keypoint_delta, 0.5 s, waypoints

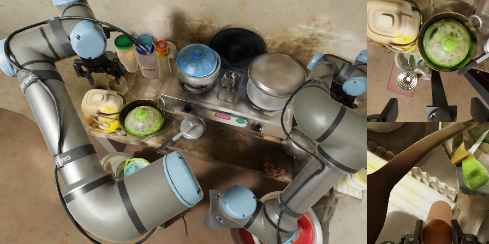R 750 938 563, 12 98 -17, -14 19 97, 37. L -281 617 483, -1 100 -6, 100 1 2, 87. Camera 1046, -1 88 47, 100 1 0

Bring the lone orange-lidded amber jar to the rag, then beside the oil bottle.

R502492498495507538506493466 L500500502500500497500500497
